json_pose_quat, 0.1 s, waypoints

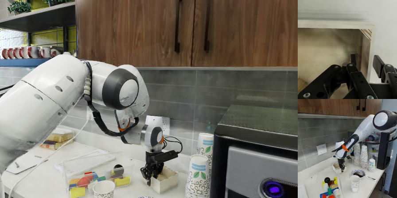R 672 25 33, 0 -1 -100, -95 31 -1, 35. Camera -65 -410 559, 84 53 -12, 54 -84 3
{"arm": {"position": [0.672, 0.025, 0.033], "rotation": [0.002, 0.586, -0.810, 0.006], "gripper": 0.035}}

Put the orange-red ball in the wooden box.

{"arm": {"position": [0.670, 0.025, 0.035], "rotation": [0.005, 0.588, -0.809, 0.005]}}
